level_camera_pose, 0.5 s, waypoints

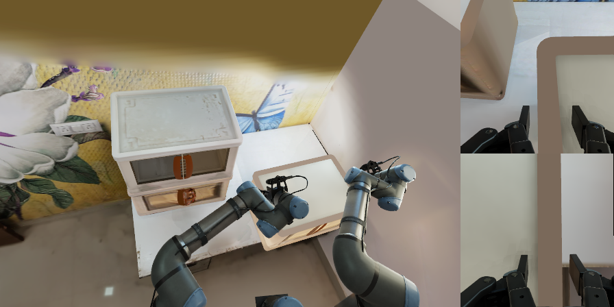R 782 1053 581, -8 96 25, 95 0 32, 44. L 302 1050 542, -20 76 61, 95 0 31, 44. Camera 1342, 11 81 57, 99 -13 0
R696763395492596525595500532044 L576762386480576561595500531044

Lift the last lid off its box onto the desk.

R696763395491596525595501532000 L576762386479577561595500532000
